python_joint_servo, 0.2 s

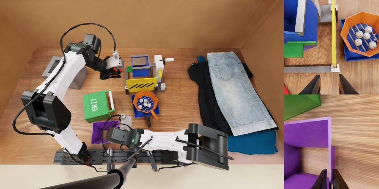R joints 78 85 39 -11 15 74, 117 75 62, 38 46 -80, 8 -88 -47, 8. L joints -14 107 99 -66 36 68, 376 69 214, 12 -63 -77, -99 -10 -7, 22. Camera -48 -50 805, 46 0 -89, 0 -100 0
right.servo_j([1.365, 1.482, 0.682, -0.195, 0.264, 1.300])
right.gripper.move(0.008)
left.servo_j([-0.245, 1.862, 1.727, -1.145, 0.631, 1.195])
left.gripper.move(0.022)

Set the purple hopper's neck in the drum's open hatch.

right.servo_j([1.365, 1.482, 0.680, -0.190, 0.264, 1.299])
right.gripper.move(0.000)
